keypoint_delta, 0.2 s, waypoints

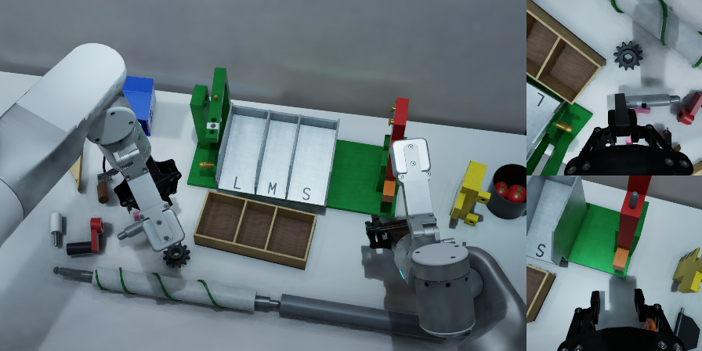R 180 954 465, -4 73 68, 99 -8 14, 40. L -146 962 500, 15 99 1, -88 14 -45, 14. Camera 1043, 0 87 49, 100 0 0

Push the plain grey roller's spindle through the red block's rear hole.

R518499486478507482481503504 L480494506542495512514494504
